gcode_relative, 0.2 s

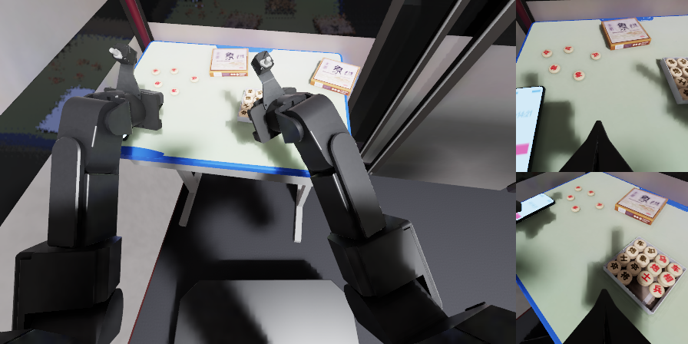R 573 31 94, 66 50 -56, 60 -80 -1, 0. L 604 241 93, 81 -18 -56, -21 -98 0, 0. Base. Camera 217 24 449, 51 0 -86, -1 -100 0

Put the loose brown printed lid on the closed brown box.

M100 (base) 9.4 -2.8 0.0
